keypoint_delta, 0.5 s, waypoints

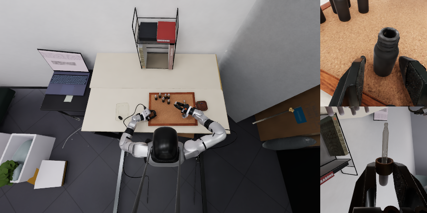R 104 866 348, -85 14 51, -53 -23 -81, 19. L -59 1016 328, 83 38 41, 45 -2 -89, 40. Camera 1045, -1 93 36, 100 1 0

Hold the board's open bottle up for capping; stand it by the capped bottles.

R501489528456483422487496447 L499500502485498533521496462
